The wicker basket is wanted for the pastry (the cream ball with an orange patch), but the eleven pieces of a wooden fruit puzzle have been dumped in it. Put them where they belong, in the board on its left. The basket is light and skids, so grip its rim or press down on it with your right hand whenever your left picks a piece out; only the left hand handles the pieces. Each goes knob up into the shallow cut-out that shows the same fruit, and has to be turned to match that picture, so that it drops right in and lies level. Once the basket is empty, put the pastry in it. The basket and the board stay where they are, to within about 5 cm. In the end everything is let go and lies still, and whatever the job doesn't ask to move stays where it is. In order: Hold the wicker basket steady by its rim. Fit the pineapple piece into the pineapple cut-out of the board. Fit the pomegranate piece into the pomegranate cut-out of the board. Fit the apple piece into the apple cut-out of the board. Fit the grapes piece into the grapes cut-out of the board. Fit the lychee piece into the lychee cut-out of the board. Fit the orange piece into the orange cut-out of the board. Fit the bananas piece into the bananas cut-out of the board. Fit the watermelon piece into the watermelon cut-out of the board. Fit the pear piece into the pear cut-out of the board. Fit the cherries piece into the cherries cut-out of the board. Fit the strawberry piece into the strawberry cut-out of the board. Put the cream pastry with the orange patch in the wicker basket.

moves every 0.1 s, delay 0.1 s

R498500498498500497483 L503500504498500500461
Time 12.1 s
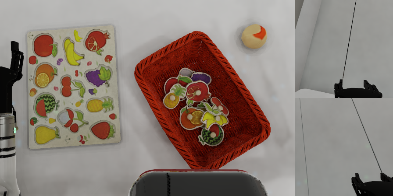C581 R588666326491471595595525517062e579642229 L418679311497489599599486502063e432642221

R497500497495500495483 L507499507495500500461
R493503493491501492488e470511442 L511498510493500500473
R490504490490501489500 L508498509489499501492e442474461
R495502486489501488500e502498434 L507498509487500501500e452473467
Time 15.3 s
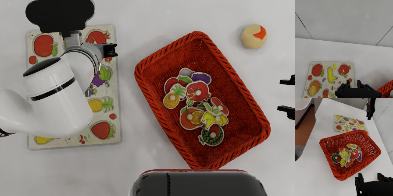C581 R562676280439576524497468595046e629591214 L472680306499593537600500504024e424621258

R489508478497481502500 L521502472488502500500
R489508477497482503500 L521502470487502500500
R489508477497482503500 L521501469487502499500
R489508479497484504500 L519501471489502499500e515494511
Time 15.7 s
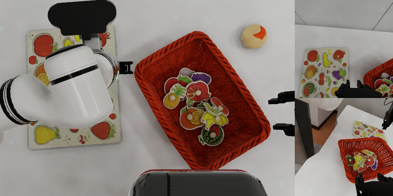C581 R559680270434575504472471591046e628596220 L480681294499598520600500502024e432621263

R490506483498486505500e494519512 L516501475490501500500e512493510
R492505486499489504500 L512500481492501500500
R495503492499494502500 L507500490496501500500
R497502493499495502500 L506501491497501500500
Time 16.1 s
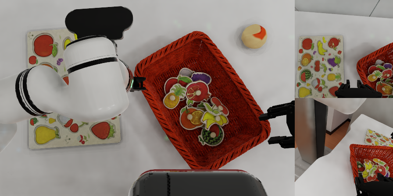C581 R556682265430571492460471587046e626602224 L485681286500600509600500500024e436619266

R497503493500494502500 L506500490496501500500e502493506
R496503492499495503500 L507500489496501500500e501491507
R496502494499496502500 L504499493498501500500
R497501494499496502500 L503500494498500500500
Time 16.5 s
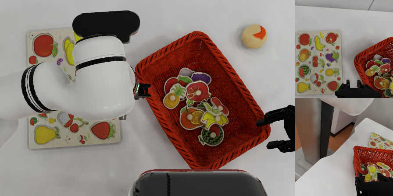C581 R555683262429569487455470584046e625604226 L487681282500600504600500500024e437618267

R497501495500496502500 L504500494497500500500
R497502495500497502500 L504500493
R497502495500496502500 L504500493498501500500e500492505
R498501496 L503500495e499491506
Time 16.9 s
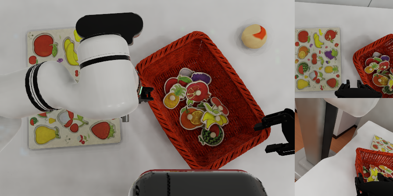C581 R554684260428568483451469581046e625605227 L488682279500600501600500499024e438617268

R498500499
hold
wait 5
R500508499 L503500503500498500500
R499516500 L507499507500496500500
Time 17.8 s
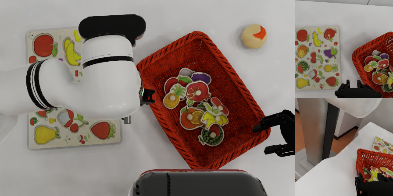C581 R554685260428567482451468581046e624607228 L489681280499600500600501500024e439615269

R496520499 L509499508501491500500
R494519500 L508499507502487500500
R494517500 L507499505502484500500
R494515500 L507499506502482500500e509497503
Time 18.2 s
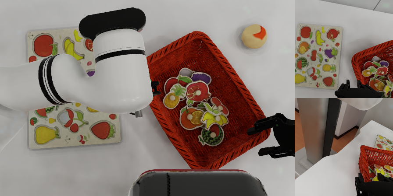C581 R552692259428567482450469581046e622611229 L491681283499600502598500519024e442615270

R493512500 L508499506502482500500e509496504
R494510500 L508499506503483499500
R497505501500499500495 L508500505503483499500
R499502501500499500495 L508500504502483500500
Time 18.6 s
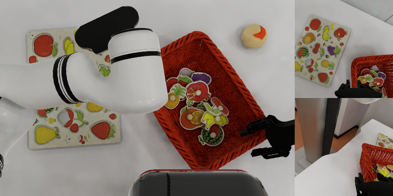C581 R550696259428567481450469581044e620613229 L494681285499600506589498545024e447614271

R500500501500500500494 L510500504502483500500e512495504
R500500500500500500494 L510500504503482499500e510493505
R500500500500500500494 L510500504503483499500
R500500500500500500494 L509501503503483499500
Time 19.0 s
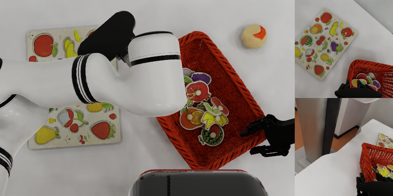C581 R550696259428567481450469581036e620614230 L498681287498600509574496567024e451613272

R500501500500500500494 L510502500503483498500
R500501500500500500494 L510502500502482498500e511495502
R500501499500500500494 L510502499502482499500e511492504
R500501500500500500494 L510501500503483499500
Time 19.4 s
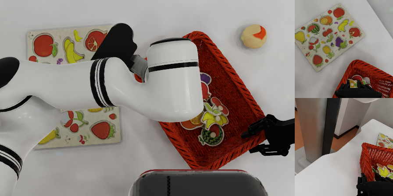C581 R550696259428567481450469581029e619614230 L501682288497599512552492585024e456614271

R500500500500500500494 L510503497503483498500
R500500500500500500494 L509504496503483498500
R500500500500500500494 L509504495503483498500e509495501
R500500500500500500494 L509504495503483497500e508492503
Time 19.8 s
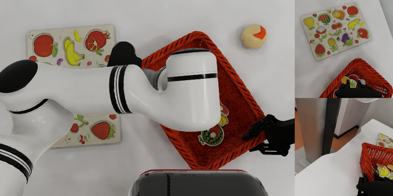C581 R550696259428567481450469581022e619614230 L505684286496599516527486595024e460614271

R500500500500500500494 L508504497503484497500
R500500500500500500494 L506505497503483498500
R500500500500500500494 L506506494502483498500
R500500500500500500494 L507506494502483497500e507497500
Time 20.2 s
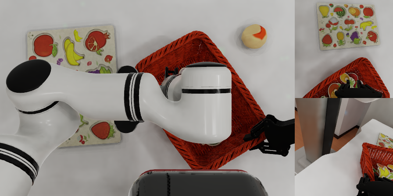C581 R550696259428567481450469581014e619614230 L507686285496598519501481598024e464613270

R500500500500500500495 L506507494503482497500e506494502
R500500500500500500495 L506506497503483497500
R500500500500500500495 L505507497503483496500
R500500500500500500507 L505508496503483496500
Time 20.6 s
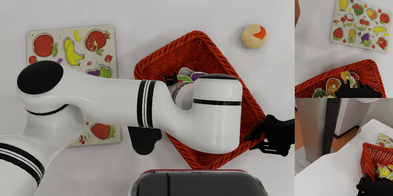C581 R550696259428567481450469581014e619614230 L509688284495597522474477594024e466613270

L504509495503483496500e504499500
L503509495503483496500e504496501
L503508499502489497500
L501508500501494499500
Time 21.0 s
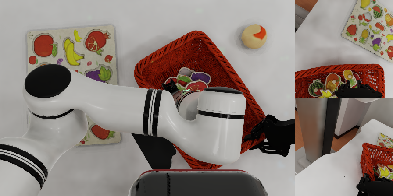C581 R550696259428567481450469581014e619614230 L510692283495597525452476584024e467614269

L501508499500496499500
L501508499500497499500e502493504
L501508499501496499500e502490506
L502506501501497499500
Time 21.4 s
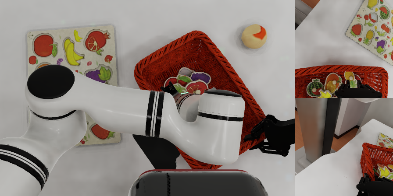C581 R550696259428567481450469581014e619614230 L510695283494597525447476581024e468613269

L501505501500498499500
L501503499
Le502496502
Le502496502
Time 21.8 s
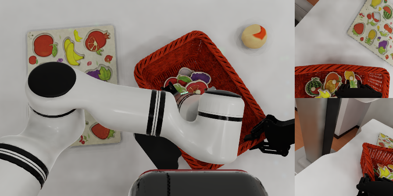C581 R550696259428567481450469581014e619614230 L511697283495597525445476580024e468612270

hold
hold
hold
hold
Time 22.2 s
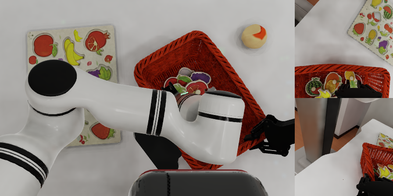C581 R550696259428567481450469581014e619614230 L511696283495597525445476580024e468612270

L500503500500499501500
L499505501
L501506502
L500507503500500501500e505491503
L500507502e506490504
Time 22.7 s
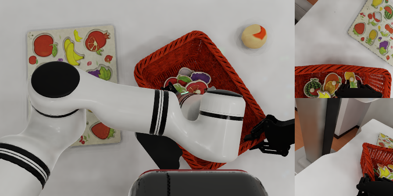C581 R550696259428567481450469581014e619614230 L510699283493597525444475579024e469611270

L501503503
L500504503500500501500
L499506503
L501507502e505493502
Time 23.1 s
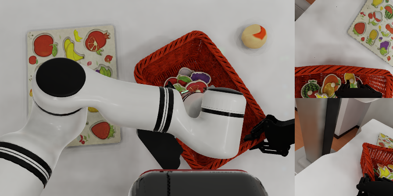C581 R550696259428567481450469581014e619614230 L510701284492597525445475579024e471609270

L500507501e506492502
L501504504500500501500
L500503504
L501505501
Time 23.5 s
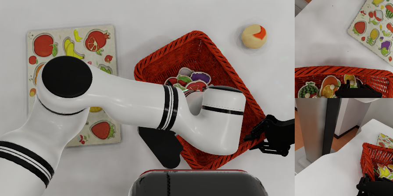C581 R550696259428567481450469581014e619614230 L510704285490596525445474579024e472608270

L501506500
L500506501e503495502
L500505501e503493502
L501503503501500499494
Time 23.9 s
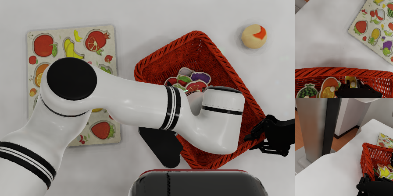C581 R550696259428567481450469581014e619614230 L510706285491597524445475580024e473608270

L500503503501500500494
L499503502500500500492
L500503501500500500495
L500502501500500500490e503494502
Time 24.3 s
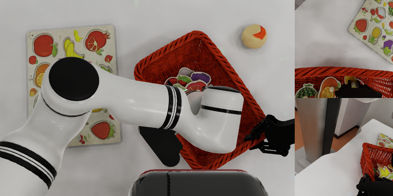C581 R550696259428567481450469581014e619614230 L510707286491596525445474579015e473607270

L500501500500500500491e503493502
L501499501500500500492
L500499501500500500495
L500500501501500500495
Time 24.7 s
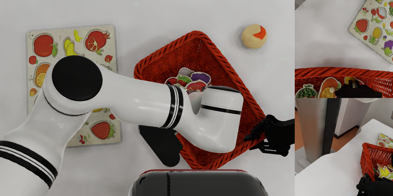C581 R550696259428567481450469581014e619614230 L510707286490596524445474579012e474606271

hold
hold
hold
hold
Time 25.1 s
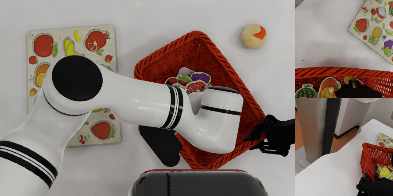C581 R550696259428567481450469581014e619614230 L510707286490596525445474579012e474606271

L501498500
L501496500
L500490500
L499485501
L499480502499502498490
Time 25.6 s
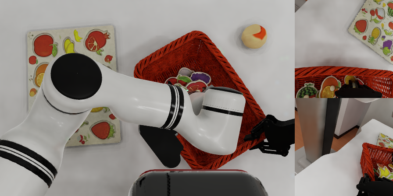C581 R550696259428567481450469581014e619614230 L510704285491596525445474579012e473603272

L499476503499504496490e485479513
L496471504499507494490e474476516
L497466505499510492490
L491460506498512494490
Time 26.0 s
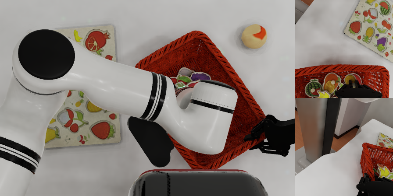C581 R550696259428567481450469581014e619614230 L510693284502597522453481586012e465595277

L486455507498514496490
L474462508498513502490
L464471508498512508490
L462488505497511512490e488493501
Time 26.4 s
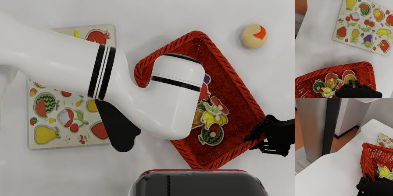C581 R550696259428567481450469581014e619614230 L501678286504598517474484595012e454586280

L465501504497509513490e496503500
L467513500496508514490
L470516498496508514490
L473518497496509514490
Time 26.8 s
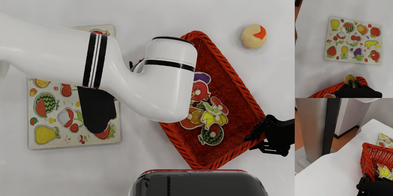C581 R550696259428567481450469581014e619614230 L488681287486598513490485598012e453586280

L474519497495510514490
L474522496495510513490
L474524495495510511490
L483517496497507507490
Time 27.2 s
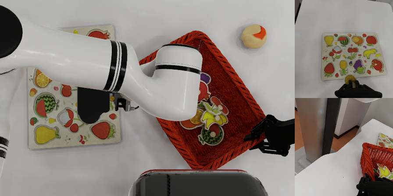C581 R550696259428567481450469581014e619614230 L476690286470595510508492599012e457591279

L485519496497507504490
L482525496496509503490e489519497
L480525495496508503490e487520496
L488516495497504501490
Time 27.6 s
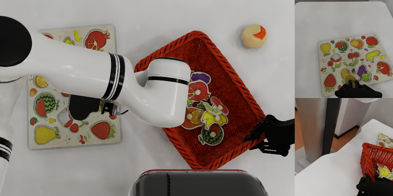C581 R550696259428567481450469581014e619614230 L469698285466593510520497598012e456597278

L493514497498503500490
L494516499
L495516498499502500490
L497513498
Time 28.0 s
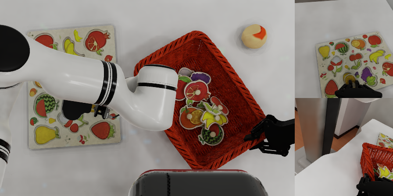C581 R550696259428567481450469581014e619614230 L467704284466594509524499597012e454600277

L497510499499502500490
L497508499
L497508499
L497508499500501500490
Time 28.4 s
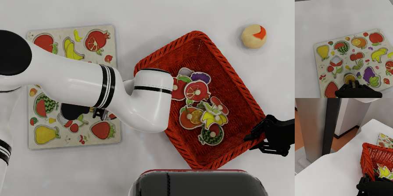C581 R550696259428567481450469581014e619614230 L466707284466594509526500597012e453602277

L497507499
L498507498499501500490
L499504499
L500502499
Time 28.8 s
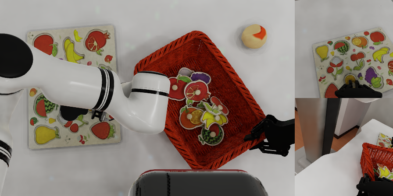C581 R550696259428567481450469581014e619614230 L465710284466594509527500596012e453604276

hold
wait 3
L499501500500501500490
L500501500500503500490
L500501500500503500490
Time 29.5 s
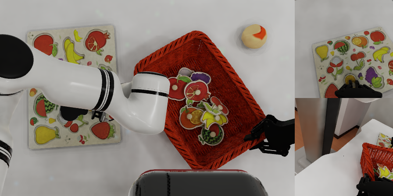C581 R550696259428567481450469581014e619614230 L465710284466594510529501596012e453604276

L500500500500503500490
L500500500500504500490
L499500501500504500490
L499500502
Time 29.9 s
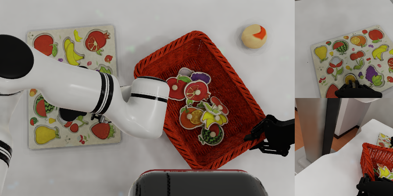C581 R550696259428567481450469581014e619614230 L465710283467594511533501594012e453604276

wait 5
L500501500
hold
L500501500
L500502499
L500502500
L501502500
L500502500
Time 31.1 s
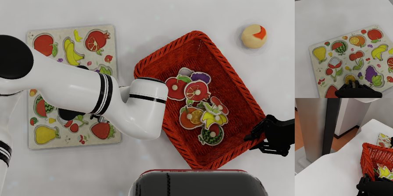C581 R550696259428567481450469581014e619614230 L465711284467594511534501594012e453604276

L500502499
hold
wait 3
L500500500500500500514
L500500500500500500509
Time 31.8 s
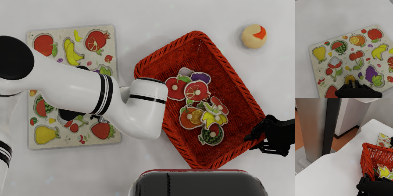C581 R550696259428567481450469581014e619614230 L465711284467594511534501594013e453604276

L500500500500500500507
hold
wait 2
L501494500
L501488500
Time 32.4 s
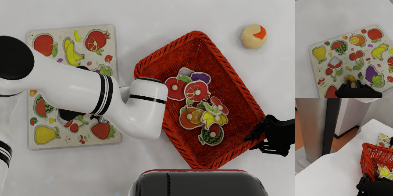C581 R550696259428567481450469581014e619614230 L465711283467594511534501594021e453604276

L500483502500503500500
L499482503499506500500
L500482503497512500500
L501483504497515500500
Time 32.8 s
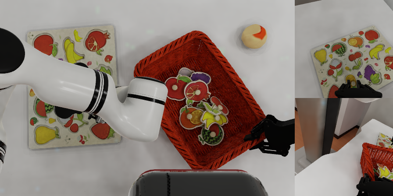C581 R550696259428567481450469581014e619614230 L465705283468594512543504590021e451599278

L503483504497517499500
L504482504496518499500
L504482506497518500500
L505482506497518500500e492487502
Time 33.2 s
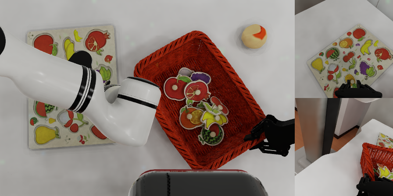C581 R550696259428567481450469581014e619614230 L467698284472595514565509575021e448593279

L507483505497519500500e492488501
L506484506498518500500
L508485507498518500500
L510485507498518500500
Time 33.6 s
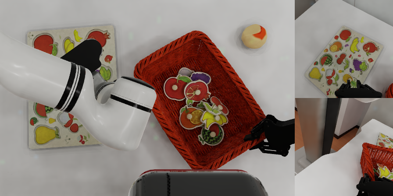C581 R550696259428567481450469581014e619614230 L470692285476596516584512554021e446588280

L511486507498518500500
L512487507497519500500
L513488507498519500500
L514489507499518500500
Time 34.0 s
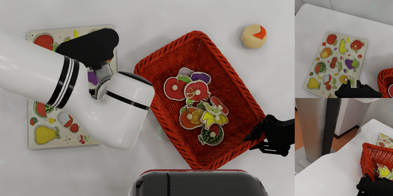C581 R550696259428567481450469581014e619614230 L474688287480596519595515528021e446583280

L515491506498519501500
L516492506498519501500
L517493506499518501500e502497500
L517493506499518501500e502498500
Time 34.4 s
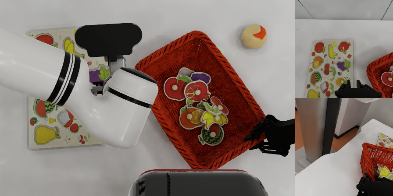C581 R550696259428567481450469581014e619614230 L480685289484596521599517500021e447579281

L516496505499519501500
L517497505499519501500
L517497505500518501500
L517497504500518501500
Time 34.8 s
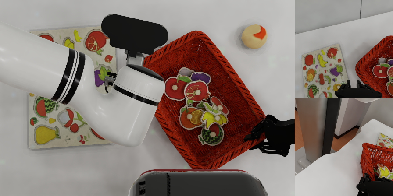C581 R550696259428567481450469581014e619614230 L486684291488596523594519473021e449579281

L518499502500519502500
L518500503500519502500
L518501501500520502500
L517501501500519502500
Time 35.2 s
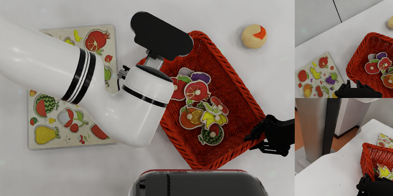C581 R550696259428567481450469581014e619614230 L493684291492596526582521447021e452578281

L517501501500519502500
L518501500500519502500
L517502499501519502500e508505500
L517503498501519503500e508506500
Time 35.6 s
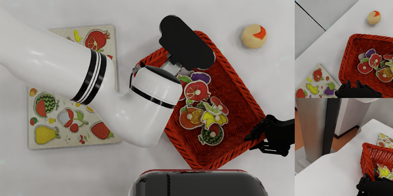C581 R550696259428567481450469581014e619614230 L500685292496596528563524426021e455578280

L517504498501518503500
L518504498501518502500
L518504497501519503500
L517504497502519503500
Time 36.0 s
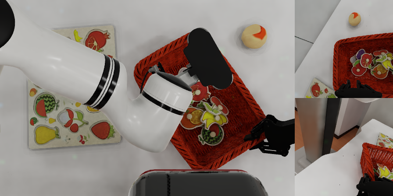C581 R550696259428567481450469581014e619614230 L506687291499595530540528413021e459579280

L517505496502519503500
L516505496502519503500
L517505496502519503500
L516505495502519503500
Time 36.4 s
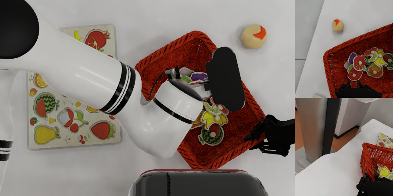C581 R550696259428567481450469581014e619614230 L513689289504595532513531406021e464580279

L516506495503519504500
L516506495503519504500
L516507495503519504500e511506497
L515507495503518503500e510507497
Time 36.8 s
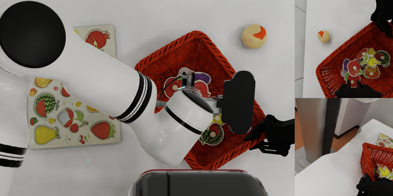C581 R550696259428567481450469581014e619614230 L519692288507594535485535408021e469581278

L509504496502511502500
L507504497501506501500
L508505499501504501500
L508505497501504501500
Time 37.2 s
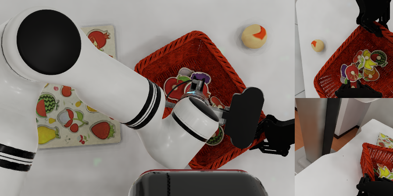C581 R550696259428567481450469581014e619614230 L522694286509593536474537411021e472583277

L506504497501504501500
L506504498501504501500
L506504499501504501500
L506504498500504501500
